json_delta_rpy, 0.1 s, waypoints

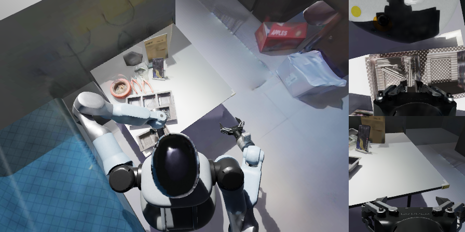R 308 -337 150, 81 19 -56, 26 -97 4, 104. L 277 116 22, -3 11 -99, -27 96 12, 18. Camera -2 -2 1281, 30 -1 -95, -6 -100 -1

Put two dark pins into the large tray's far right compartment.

{"left": {"position": {"x": 0.0, "y": 0.1, "z": -4.8}, "rotation": {"roll": 0.0, "pitch": 0.0, "yaw": -0.1}, "grip": 0.16}}
